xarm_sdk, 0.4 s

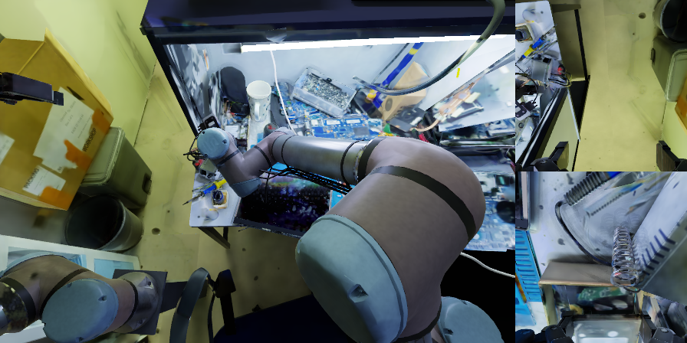R 531 153 37, 55 3 -84, -5 100 0, 69. L 366 448 433, 49 -2 -87, 2 100 -1, 88. Camera 81 14 748, 42 4 -90, 5 -100 -2
right.set_servo_cartesian([530.7, 153.4, 37.1, 180.0, 33.1, -177.0])
right.set_gripper_position(672)
left.set_servo_cartesian([366.2, 448.4, 433.2, -179.7, 29.3, 178.9])
left.set_gripper_position(850)

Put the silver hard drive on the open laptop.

right.set_servo_cartesian([529.5, 152.9, 42.8, 180.0, 33.0, -177.0])
right.set_gripper_position(278)
